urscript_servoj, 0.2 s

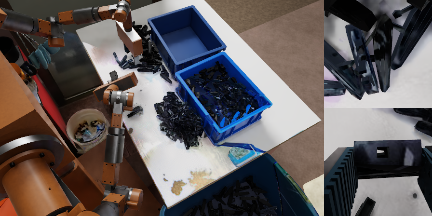R joints 119 -107 -128 -89 12 75 -29, 392 160 114, 46 58 -68, 89 -37 29, 35. L joints -129 -77 136 -87 -37 106 -39, 534 291 65, -1 1 -100, -12 -99 -1, 88. Camera 113 -465 988, 32 40 -86, 78 -63 0
servoj([2.0820, -1.8708, -2.2331, -1.5512, 0.2111, 1.3032, -0.5135]) # right
rq_move(155) # right
servoj([-2.2579, -1.3438, 2.3799, -1.5193, -0.6444, 1.8537, -0.6873]) # left
rq_move(0) # left

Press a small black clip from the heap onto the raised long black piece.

servoj([2.0842, -1.8637, -2.1997, -1.5597, 0.2274, 1.3279, -0.5029]) # right
rq_move(187) # right
